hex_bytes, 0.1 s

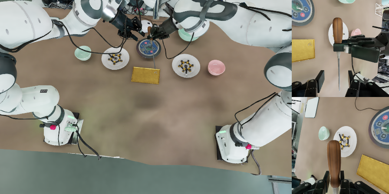R 38 724 682, -71 71 5, 70 68 21, 24. L -25 666 637, 70 71 -7, 71 -71 -5, 49. Camera 1044, 1 92 40, 100 -1 0

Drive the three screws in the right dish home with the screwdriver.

8007FD7FB7F97FA865FF97D9803825800800800747
